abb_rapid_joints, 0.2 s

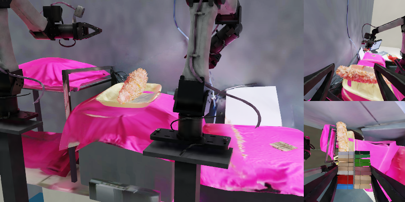R joints -6 105 84 -57 -50 -7, 387 -220 480, 21 75 -63, 22 -66 -72, 64. L joints 4 84 45 40 70 -1, 362 178 598, 41 -91 1, -91 -41 -2, 88. Camera -684 -475 591, 90 36 -23, 37 -93 0
T_ROB_R: MoveAbsJ [-6.1,104.8,83.8,-56.9,-50.3,-7.5], vmax, fine, tool0;
T_ROB_R: g_MoveTo 64.5;
T_ROB_L: MoveAbsJ [4.1,83.6,45.4,40.1,70.1,-0.7], vmax, fine, tool0;
T_ROB_L: g_MoveTo 87.9;

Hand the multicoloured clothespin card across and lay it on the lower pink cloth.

T_ROB_R: MoveAbsJ [-10.6,106.1,84.3,-62.3,-48.0,-16.3], vmax, fine, tool0;
T_ROB_R: g_MoveTo 57.5;
T_ROB_L: MoveAbsJ [4.7,82.2,44.9,37.5,71.6,-1.2], vmax, fine, tool0;
T_ROB_L: g_MoveTo 89.2;
